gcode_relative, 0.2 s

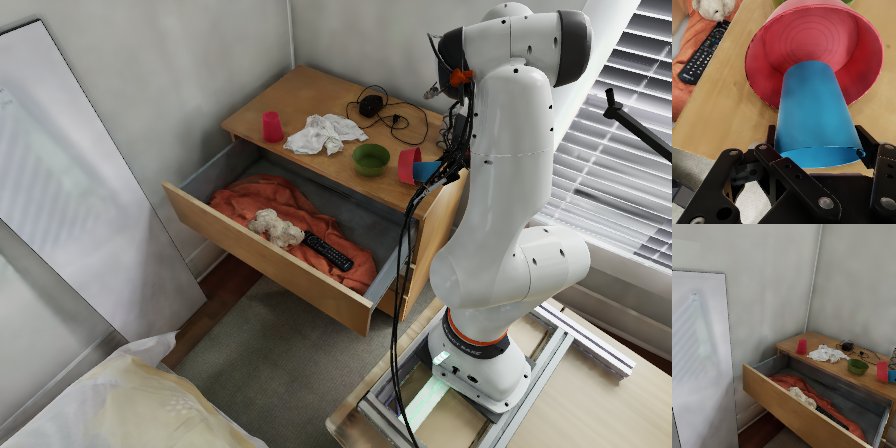R 364 -397 32, 58 31 -76, 48 -88 1, 73. Camera -41 436 888, 44 -44 -78, -71 -70 0

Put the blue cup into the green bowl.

G91 G1 X-7.7 Y-3.4 Z23.2 A0.0 B0.0 C0.0 S33.5
